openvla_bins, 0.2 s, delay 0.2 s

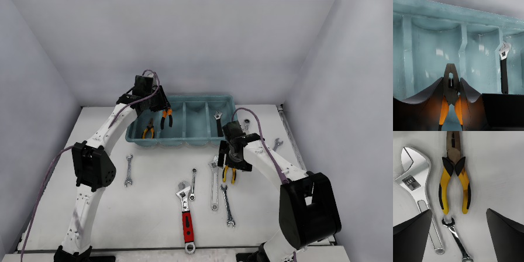R 149 147 810, 8 28 96, 98 16 -13, 78. L -140 -118 917, 30 -23 93, 91 -23 -36, 24. Camera 799, 0 -62 -79

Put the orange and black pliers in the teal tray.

128 128 128 128 128 128 212 128 128 128 128 129 128 0
